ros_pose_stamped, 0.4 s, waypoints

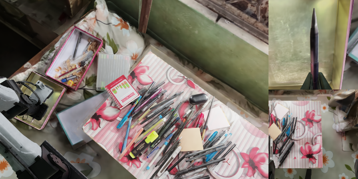R 274 -276 418, 45 0 -89, 0 -100 0, 98. L 84 531 -77, 13 24 -96, 20 -96 -21, 8. Camera 161 77 774, 26 21 -94, 62 -78 0
right_pose: {position: {x: 0.2738, y: -0.2757, z: 0.4182}, orientation: {x: -0.973, y: -0.001, z: -0.233, w: 0.001}}
right_gripper: {position: 0.0982}
left_pose: {position: {x: 0.0841, y: 0.5305, z: -0.0772}, orientation: {x: -0.986, y: -0.092, z: -0.077, w: 0.114}}
left_gripper: {position: 0.0082}

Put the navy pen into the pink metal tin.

left_pose: {position: {x: 0.0954, y: 0.5469, z: -0.1009}, orientation: {x: -0.986, y: -0.082, z: -0.096, w: 0.110}}
left_gripper: {position: 0.0048}
